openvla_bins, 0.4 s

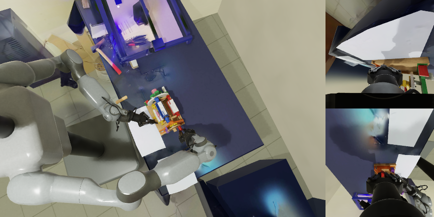R 104 123 1217, -23 -21 95, -89 45 -12, 16. L -37 92 1335, 86 27 44, 8 -92 39, 0. Camera 1344, 0 -25 -97

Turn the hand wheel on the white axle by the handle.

123 127 113 128 128 128 0 128 128 128 128 128 128 0
